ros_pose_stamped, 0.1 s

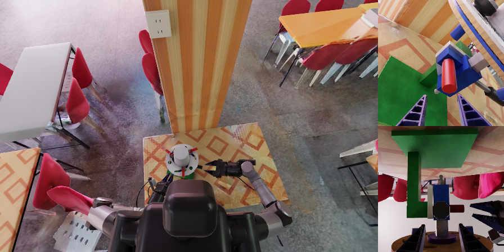R 341 -124 169, 19 83 -52, -97 22 -1, 39. L 303 114 158, 91 -35 -20, -13 -73 67, 37. Camera 37 -32 1314, 48 2 -88, 0 -100 -2
right_pose: {position: {x: 0.3411, y: -0.1236, z: 0.1686}, orientation: {x: -0.544, y: 0.681, z: 0.304, w: 0.385}}
right_gripper: {position: 0.0386}
left_pose: {position: {x: 0.3034, y: 0.1137, z: 0.1584}, orientation: {x: 0.759, y: 0.150, z: 0.536, w: 0.338}}
left_gripper: {position: 0.0370}

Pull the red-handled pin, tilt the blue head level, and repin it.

right_pose: {position: {x: 0.3413, y: -0.1236, z: 0.1687}, orientation: {x: -0.544, y: 0.681, z: 0.304, w: 0.385}}
right_gripper: {position: 0.0392}
left_pose: {position: {x: 0.3049, y: 0.1110, z: 0.1581}, orientation: {x: 0.756, y: 0.148, z: 0.540, w: 0.339}}
left_gripper: {position: 0.0380}
